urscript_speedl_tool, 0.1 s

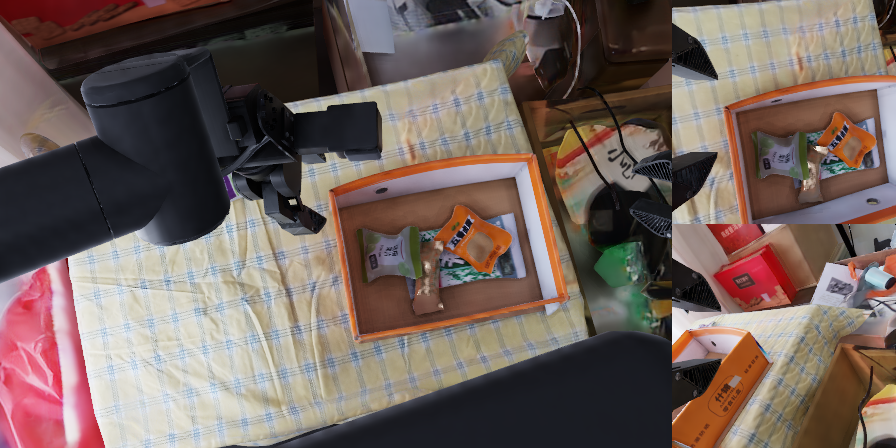R 333 790 187, -70 59 40, 16 68 -72, 45. L -24 828 197, 32 95 -3, 1 -3 -100, 67. Camera 935, 0 98 19, 100 0 0

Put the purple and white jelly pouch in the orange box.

speedl(in_tool([0.000, 0.000, 0.000, 0.00, 0.00, 0.00]), a=5) # right
rq_move(151) # right
speedl(in_tool([-0.231, -0.158, -0.017, 0.23, 0.31, -0.85]), a=5) # left
rq_move(45) # left
